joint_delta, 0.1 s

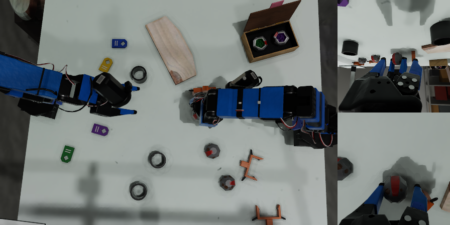R joints 3 38 -10 63 -47, 1 -67 35, -1 0 -100, 75 66 -1, 45. L joints -5 -40 74 6 93, -2 102 75, -4 -77 -64, 100 -4 -1, 47. Camera -118 1 722, 16 2 -99, 12 -99 0

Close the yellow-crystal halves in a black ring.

R493495506499503501 L500500500500500501
